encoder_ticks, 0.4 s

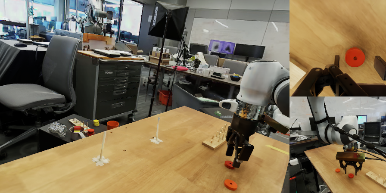R joints -35 28 24 -138 -36 161 -20, 472 -46 30, 0 0 -100, -65 76 0, 58. Camera 338 607 385, 64 -71 -29, -71 -69 14
1647,2372,2317,475,1634,3885,1821,58

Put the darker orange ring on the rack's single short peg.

1671,2398,2290,488,1614,3901,1838,58
